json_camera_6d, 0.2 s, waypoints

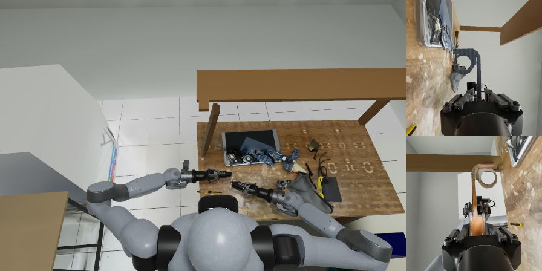R 145 239 1175, -95 -26 17, 0 54 84, 33. L 134 194 1200, 100 -6 -5, -7 -55 -83, 23. Camera 1254, -1 -51 -86
{"right": {"position": [0.145, 0.239, 1.175], "rotation": [0.311, -0.797, 0.518, -0.003, 0.544, 0.839], "gripper": 0.033}, "left": {"position": [0.134, 0.194, 1.200], "rotation": [-0.028, -0.831, 0.555, -0.075, -0.552, -0.831], "gripper": 0.023}}

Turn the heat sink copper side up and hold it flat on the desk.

{"right": {"position": [0.145, 0.239, 1.175], "rotation": [0.310, -0.799, 0.515, -0.003, 0.541, 0.841], "gripper": 0.000}, "left": {"position": [0.133, 0.194, 1.200], "rotation": [-0.031, -0.831, 0.555, -0.077, -0.551, -0.831], "gripper": 0.025}}
